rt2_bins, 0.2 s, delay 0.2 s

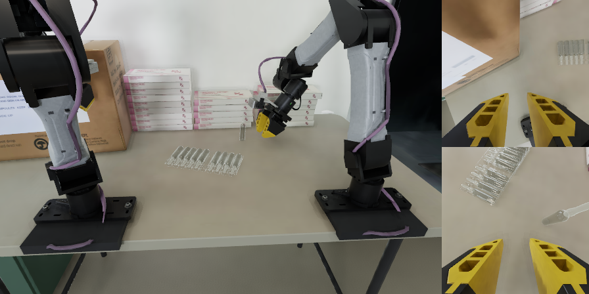R 300 -135 60, -12 58 -80, 98 20 0, 40. L 192 363 193, 41 -14 -90, -33 -95 0, 28. Camera -454 42 411, 88 -5 -47, -5 -100 0

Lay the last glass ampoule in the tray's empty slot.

0 137 128 128 142 129 113 146 128 128 128 128 128 128 178
